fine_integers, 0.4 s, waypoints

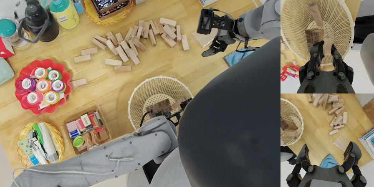R 359 -281 172, 39 41 -82, 72 -69 0, 119. L 188 -25 87, 12 -26 -96, -99 7 -14, 21. Camera 185 83 946, 16 -10 -98, -52 -85 0
35921,-28079,17173,-25729,-11017,-8027,11906,18770,-2469,8671,20411,-22273,4214,2108

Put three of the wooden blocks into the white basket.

35908,-28061,17174,-25740,-11018,-8020,12049,17627,-3861,5846,20240,-22492,4307,0
